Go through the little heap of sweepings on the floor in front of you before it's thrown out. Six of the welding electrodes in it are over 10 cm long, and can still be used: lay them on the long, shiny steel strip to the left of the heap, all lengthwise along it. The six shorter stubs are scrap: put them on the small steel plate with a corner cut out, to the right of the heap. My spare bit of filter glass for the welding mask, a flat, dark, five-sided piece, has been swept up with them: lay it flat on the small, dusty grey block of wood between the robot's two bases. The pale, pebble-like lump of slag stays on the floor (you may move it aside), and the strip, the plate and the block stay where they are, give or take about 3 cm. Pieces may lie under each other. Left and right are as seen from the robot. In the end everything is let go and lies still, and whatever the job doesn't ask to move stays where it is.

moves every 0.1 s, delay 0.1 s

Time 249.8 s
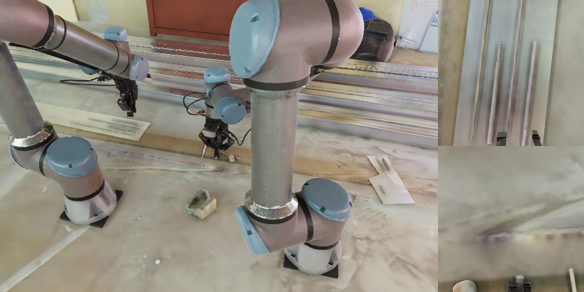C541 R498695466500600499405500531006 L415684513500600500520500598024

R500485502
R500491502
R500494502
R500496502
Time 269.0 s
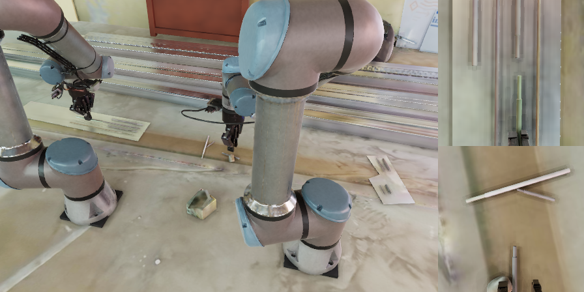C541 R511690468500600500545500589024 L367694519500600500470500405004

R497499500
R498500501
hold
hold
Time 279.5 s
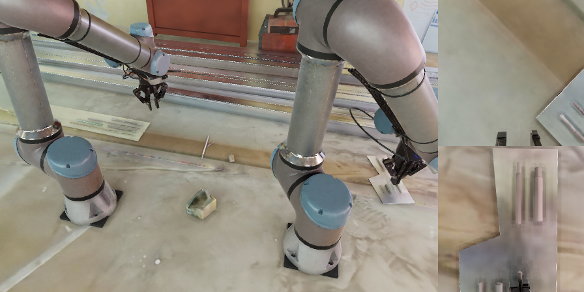C541 R641694430500600500600500503004 L440685522500600500410500457024

L600509458500533500500
L605509448500536500500
L601509441500536500500
L598509435500536500500
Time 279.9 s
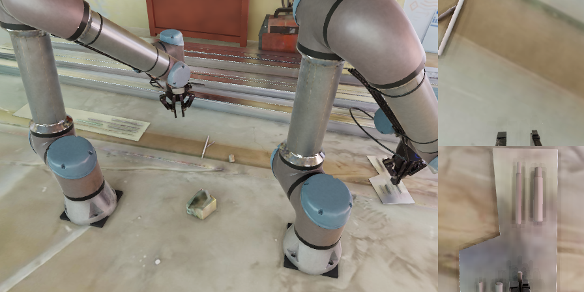C541 R641694430500600500600500503004 L466687511500600500401500487024

L587509437500533500500
L567507448500526500500
L544504464500517499500
L526502479500510499500
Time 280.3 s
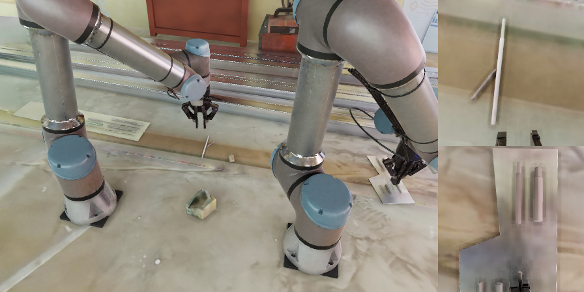C541 R641694430500600500600500503004 L486689497499600500401499512024

L514501489500505499500
L508500494
L504500497
L503500498
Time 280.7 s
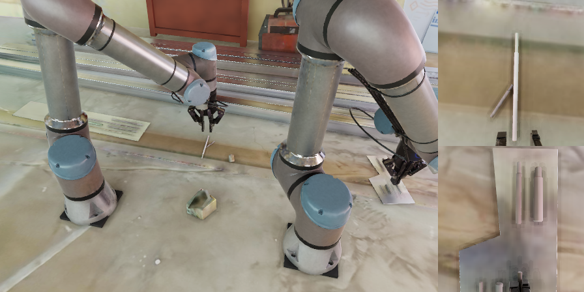C541 R641694430500600500600500503004 L489690494500600500401500516024

hold
hold
hold
hold
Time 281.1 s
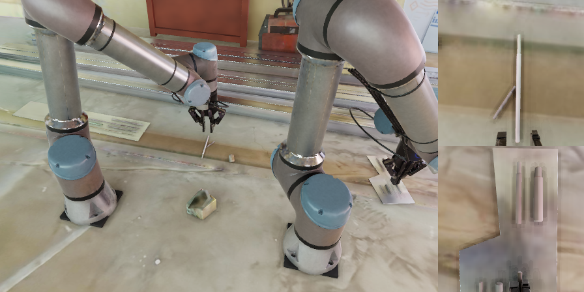C541 R641694430500600500600500503004 L489690494500600500401500517024

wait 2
R500503499 L499503497500500500487
R500506497 L498506493500500500487
R500509497 L497510490500500500487
R500510497 L497513488
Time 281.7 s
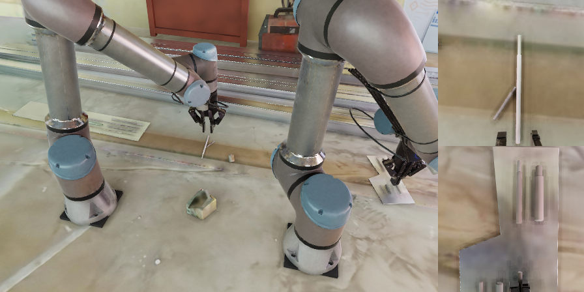C541 R641695430499600500600501503004 L489690493500600500401500517018

R500510498 L497515489500500500493
R500508498 L498517490
R500506499500500499514 L498519493
R500504499500500499509 L499520495
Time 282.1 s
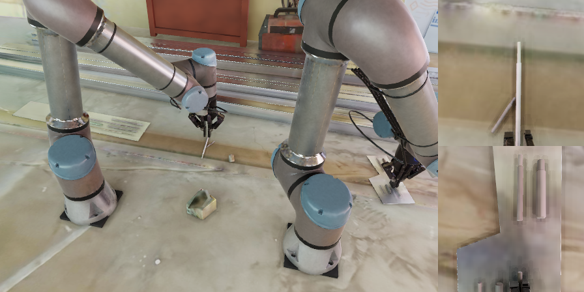C541 R640697429499600500600501503004 L489694490500600500401500517011

R501502500500500499509 L499517497
R501501500500500500509 L500514498
R501497500500500500505 L500510499
R500493500 L500506499
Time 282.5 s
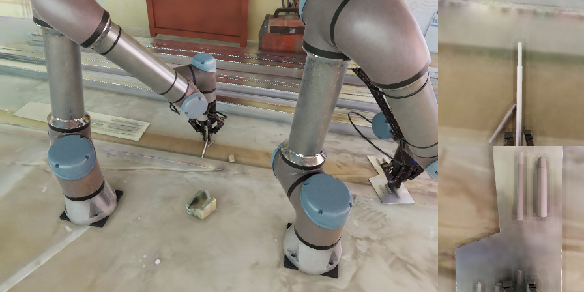C541 R640698429500600500600500503013 L489698490500600500401500517011

R500488500 L499504500
R501483501 L499502499
R500482505500498500511 L499501500500500501489
R498482510500496500511 L499501500500500501489
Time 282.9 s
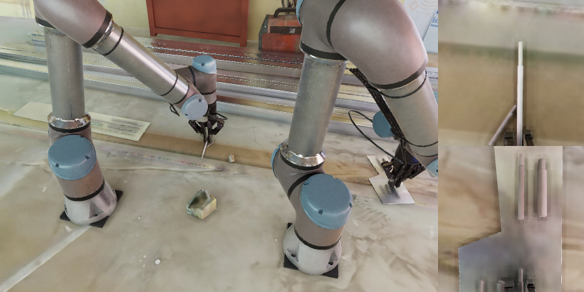C541 R640695429499600500600501503013 L489699490500600500401500517011

R496483514500493500511 L499501500500500501489
R494484516500492499511
R495488514500493499506 L500500500500500500494
R495489513500493499500
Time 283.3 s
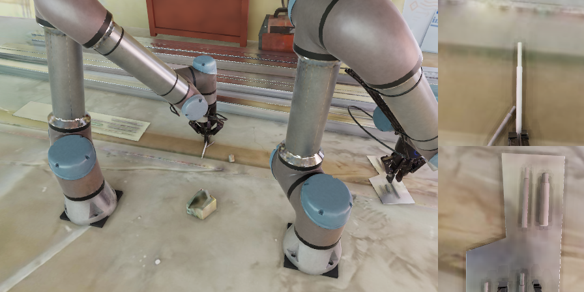C541 R639692432499600500600501508024 L488699490500600500401500517004

R495489513500494500500
R496490512500494500500
R495488514500493500500 L501497500
R494487515500492500500 L501494500
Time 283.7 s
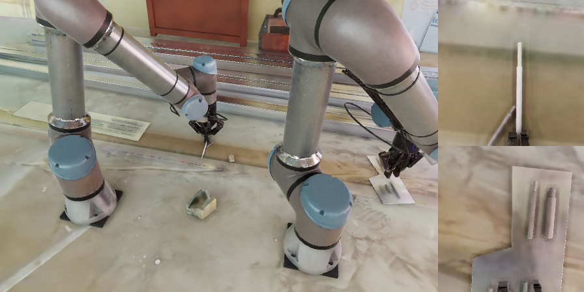C541 R638690435499600500599501513024 L488699490500600500401500517004

R493486517500492499500 L501488500
R492485518500491499500 L501482500
R492485518500491499500 L501479500
R491485518500491500500 L500477500
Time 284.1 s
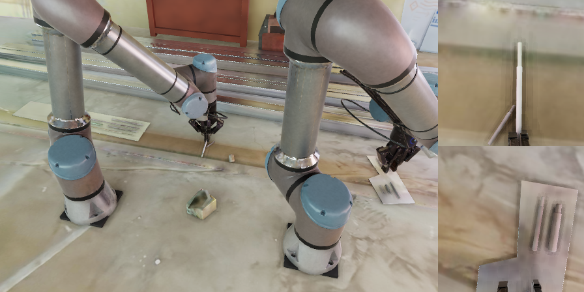C541 R636687439500600500598500519024 L488696490499600500401500517004

R494488514500493500500 L500481500
R496491510500495500500 L500486500
R498494506 L501492500
R499496504 L501495500
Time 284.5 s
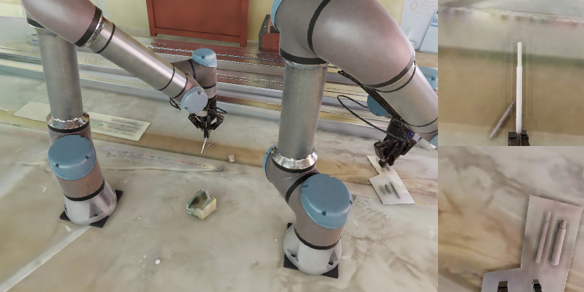C541 R635684442500600499597501525024 L488692490499600500401500517004

R500497502 L501497500
R500498502
hold
hold
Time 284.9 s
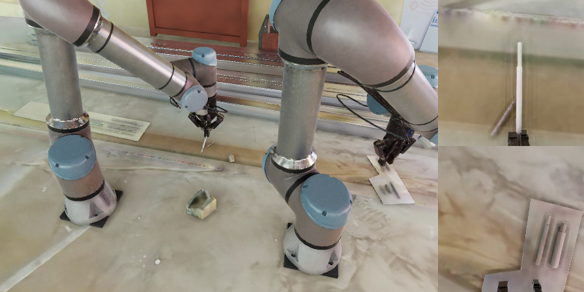C541 R634684442500600499597500526024 L488692490500600500401500517004

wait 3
L497501504500499500496
L488501515500494500496
L474501531500488500496
L455502550500480500496
L434502567500472500496
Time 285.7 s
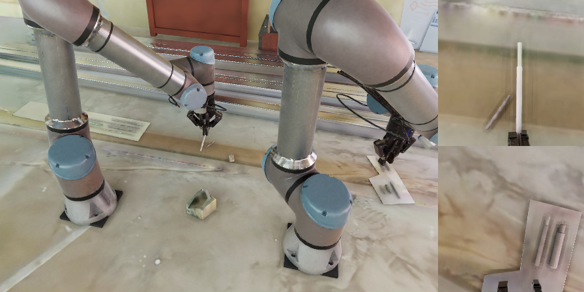C541 R635683443500600500597500526024 L485691494500600500401500511004

L412503580500464500496
L389503588500458500496
L408503568500466500496
L392503567500462500496
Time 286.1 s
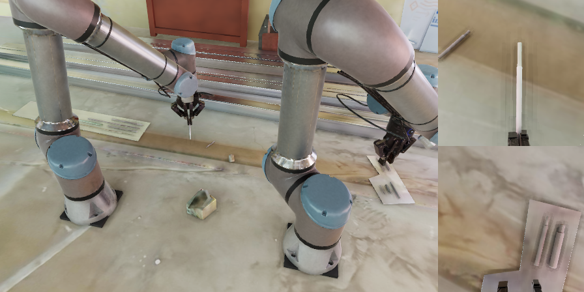C541 R635684443500600500597500525024 L464692514500600500402500481004

L376503564500459500496
L398502549500466500496
L379503547500462500496
L364503540500458500496
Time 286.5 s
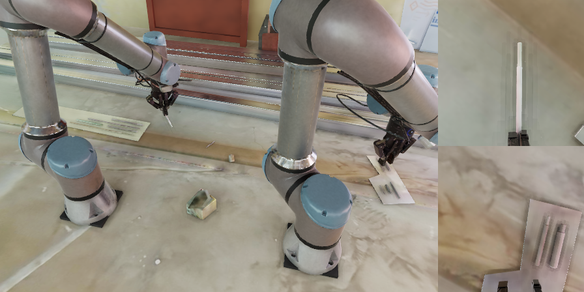C541 R635684442500600500597500525024 L438692528500600500412500453004

L389503529500466501496
L374503523500463501496
L366503513500461501496
L392503508500469500496
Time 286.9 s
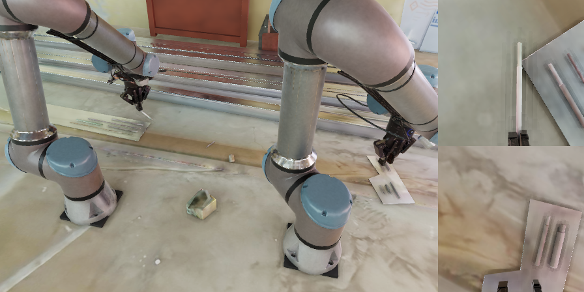C541 R635684442500600500597500525024 L409693536500600500431500428004

L385503500500468500496
L388503493500468500496
L390503488500469500496
L401503485500472500496
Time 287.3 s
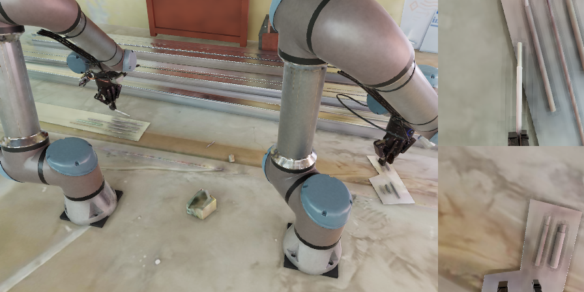C541 R634684442500600500597500525024 L381694536500600500453500412004

L423502486500478500496
L449502490500486500496
L470501493500491500496
L485501496500496500496
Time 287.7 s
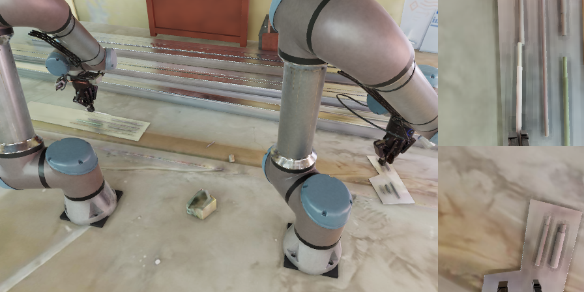C541 R634684442500600500597500525024 L364694533500600500468500405004

L492501498
L496501499
L498501500
hold
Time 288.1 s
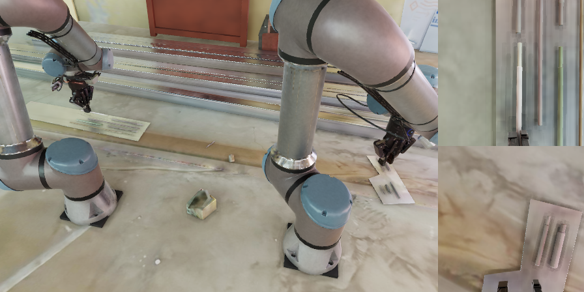C541 R634684442500600500597500525024 L362694533500600500470500405004

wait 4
R498500502500499500500
R494500511500494500500
R485500523500488500500
R474500539500479500500
